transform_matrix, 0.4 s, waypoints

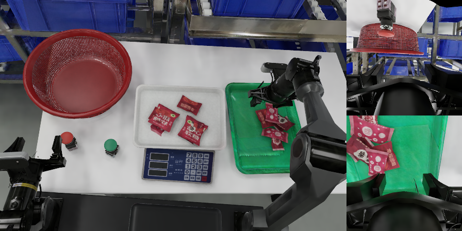R 384 -347 120, 8 1 -100, -6 100 0, 64. L 174 320 149, 95 12 -30, -14 99 -5, 86. Camera -26 4 857, 41 -6 -91, 7 -99 10
right matrix: -0.995 -0.062 0.077 0.384 -0.062 0.998 0.009 -0.347 -0.077 0.004 -0.997 0.120; gripper: 0.064
left matrix: -0.291 -0.136 0.947 0.174 -0.086 0.990 0.116 0.320 -0.953 -0.048 -0.299 0.149; gripper: 0.086

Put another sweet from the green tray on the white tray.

right matrix: -0.986 0.167 0.019 0.419 0.167 0.986 -0.003 -0.424 -0.019 0.001 -1.000 0.051; gripper: 0.062
left matrix: -0.291 -0.136 0.947 0.174 -0.086 0.990 0.115 0.320 -0.953 -0.047 -0.299 0.149
